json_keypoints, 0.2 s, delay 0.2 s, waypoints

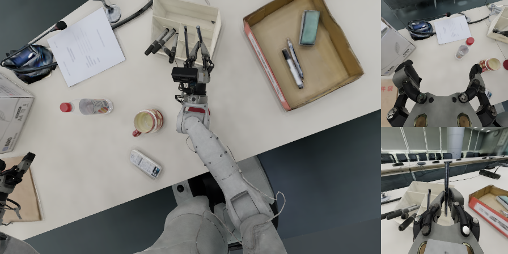R 547 -271 161, 86 -48 13, -49 -87 0, 8. L 459 348 319, 78 -20 -59, -26 -96 -2, 120. Camera 349 -298 771, -3 24 -97, -39 -90 -21
{"right": {"points": [443.0, -212.8, 145.5, 553.6, -258.7, 161.4, 539.9, -283.2, 161.5]}, "left": {"points": [365.2, 371.9, 389.5, 440.8, 280.0, 317.7, 477.7, 415.2, 320.4]}}

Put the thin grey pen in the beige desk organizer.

{"right": {"points": [445.9, -189.5, 93.7, 554.7, -239.0, 108.5, 545.0, -256.4, 108.5]}}
